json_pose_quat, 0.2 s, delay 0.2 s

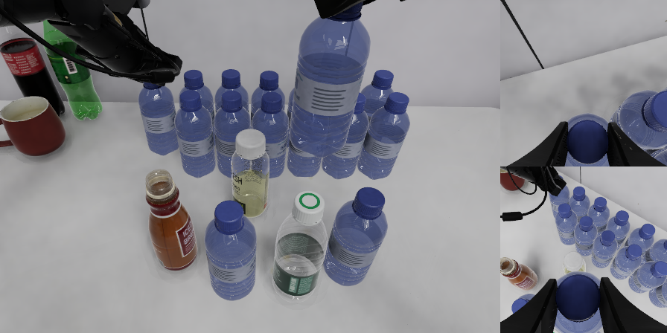R 319 -87 354, 57 42 -71, 59 -81 0, 29. L 540 151 154, 60 -19 -77, -29 -96 0, 29. Camera 34 -16 440, 72 0 -70, 1 -100 1
{"right": {"position": [0.319, -0.087, 0.354], "rotation": [0.119, -0.880, -0.286, -0.361], "gripper": 0.029}, "left": {"position": [0.540, 0.151, 0.154], "rotation": [0.050, 0.932, -0.139, 0.332], "gripper": 0.029}}

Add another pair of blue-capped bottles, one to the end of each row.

{"right": {"position": [0.320, -0.083, 0.360], "rotation": [0.124, -0.874, -0.287, -0.373], "gripper": 0.010}, "left": {"position": [0.548, 0.143, 0.164], "rotation": [0.054, 0.921, -0.144, 0.359], "gripper": 0.011}}
